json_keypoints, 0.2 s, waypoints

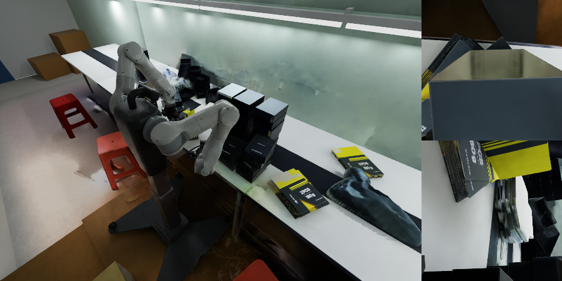R 278 -106 130, 59 74 -32, 36 11 93, 78. L 312 233 138, 0 0 -100, -9 100 0, 59. Camera -295 -755 974, 52 52 -67, 69 -72 -1
{"right": {"points": [207.2, -194.6, 168.1, 260.4, -111.2, 84.4, 296.0, -100.4, 175.3]}, "left": {"points": [311.8, 233.3, 258.2, 308.2, 271.9, 138.0, 315.1, 193.6, 138.3]}}

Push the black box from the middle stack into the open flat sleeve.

{"right": {"points": [166.1, -287.9, 166.3, 242.1, -213.0, 92.3, 266.0, -208.0, 188.9]}, "left": {"points": [311.3, 232.9, 251.7, 307.5, 269.3, 131.5, 313.9, 194.6, 132.0]}}
